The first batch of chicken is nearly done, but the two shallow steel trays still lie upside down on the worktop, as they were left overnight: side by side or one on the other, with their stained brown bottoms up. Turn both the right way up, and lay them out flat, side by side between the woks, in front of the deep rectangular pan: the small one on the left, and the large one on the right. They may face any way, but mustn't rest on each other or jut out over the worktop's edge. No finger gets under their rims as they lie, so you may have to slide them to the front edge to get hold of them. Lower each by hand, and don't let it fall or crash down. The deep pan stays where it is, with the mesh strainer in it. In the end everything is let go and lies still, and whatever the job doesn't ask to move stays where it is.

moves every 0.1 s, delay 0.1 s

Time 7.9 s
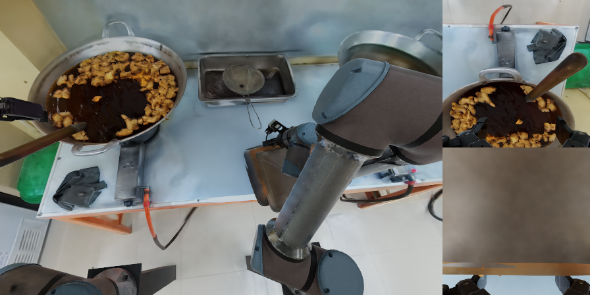C562 R578710368490591541403500475087 L404589310495589546400499490087

R503499478500496500500
R503499477500496500500
R504499477500496500500
R504499476500496500500
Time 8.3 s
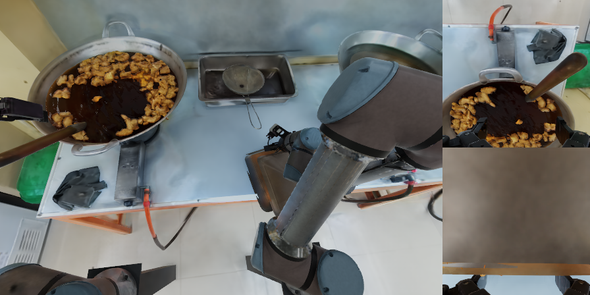C562 R579710363488591540404500472087 L404589310495589546400499490087

R504500477500496500500
R504500477500496500500
R504500477500496500500
R504499476500496500500
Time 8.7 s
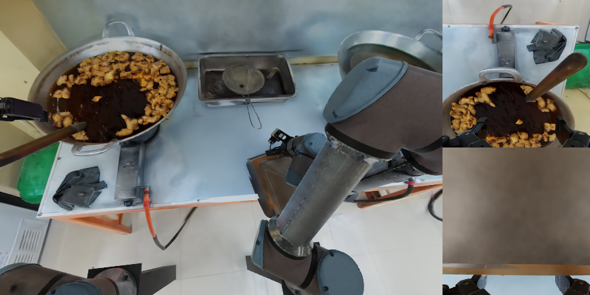C562 R580710357487591540405500469087 L404589310495589546400499490087

R504499478500496500500
R503499483
R502499489
R501493493
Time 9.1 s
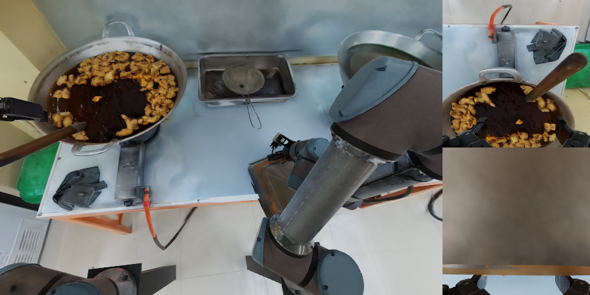C562 R581710352486591540406500466087 L404589310495589546400499490087

R501487496
R500482497
R500478498
R500480499
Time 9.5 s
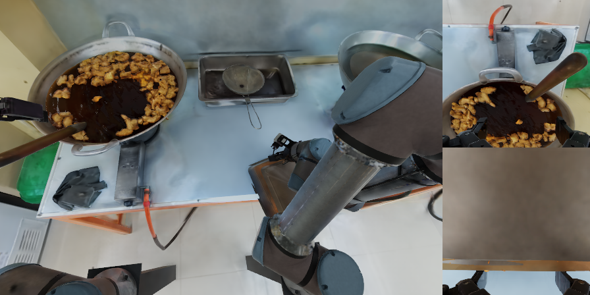C562 R581708351485591539406500465087 L404589310495589546400499490087

R500479499
R500479498
R500477498
R500476498
